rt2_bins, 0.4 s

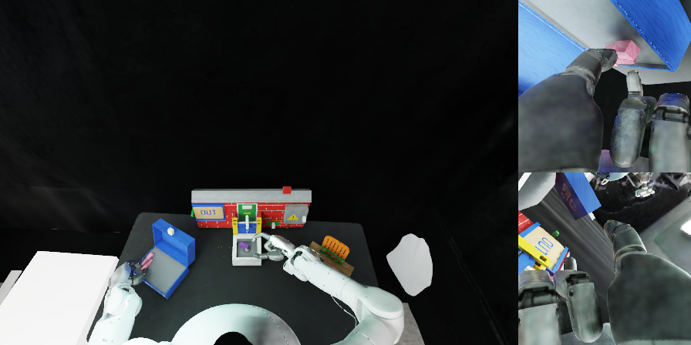R 465 -39 170, -9 93 -36, -99 -11 -3, 52, tips -58 -60 201, -55 -123 201, -26 -72 102, -8 -80 92, 10 -88 83. L 405 449 72, 55 -22 -80, 43 90 5, 21, tips -43 82 191, -43 112 191, -23 77 100, -6 82 91, 13 89 80. Camera -47 -36 1183, 68 -1 -73, 2 -100 3

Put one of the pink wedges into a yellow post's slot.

0 128 128 128 128 128 128 110 128 128 128 128 128 128 128 128 128 128 128 128 128 128 128 132 126 115 128 128 130 199 128 128 128 128 128 128 128 128 128 128 128 128 128 128 128
